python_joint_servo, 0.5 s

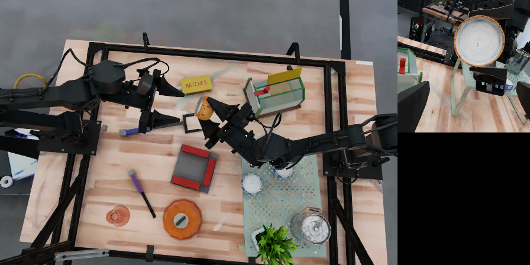R joints 10 101 56 59 46 106, 41 27 318, 59 79 16, 26 -37 89, 62. L joints 19 58 38 11 24 -15, 47 98 296, -9 -98 -17, -94 3 33, 79. Camera -200 25 1005, 25 2 -97, 9 -100 1
right.servo_j([0.169, 1.769, 0.971, 1.032, 0.794, 1.850])
right.gripper.move(0.062)
left.servo_j([0.324, 1.006, 0.659, 0.184, 0.419, -0.258])
left.gripper.move(0.079)

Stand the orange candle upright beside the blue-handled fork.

right.gripper.move(0.049)
left.servo_j([0.336, 1.030, 0.701, 0.254, 0.464, -0.277])
